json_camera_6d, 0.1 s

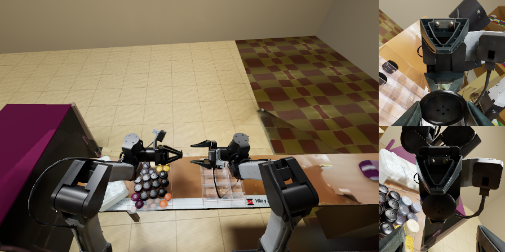R 17 112 737, -100 1 -1, -1 -100 -5, 59. L -42 114 737, 100 0 2, 2 5 -100, 35. Camera 815, 1 -65 -76
{"right": {"position": [0.017, 0.112, 0.737], "rotation": [0.008, 0.051, -0.999, -0.005, -0.999, -0.051], "gripper": 0.059}, "left": {"position": [-0.042, 0.114, 0.737], "rotation": [0.003, -0.999, -0.051, 0.022, 0.051, -0.998], "gripper": 0.035}}

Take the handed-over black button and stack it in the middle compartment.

{"right": {"position": [0.011, 0.112, 0.737], "rotation": [0.005, 0.052, -0.999, -0.002, -0.999, -0.052], "gripper": 0.060}, "left": {"position": [-0.042, 0.114, 0.737], "rotation": [0.003, -0.999, -0.051, 0.022, 0.051, -0.998], "gripper": 0.031}}
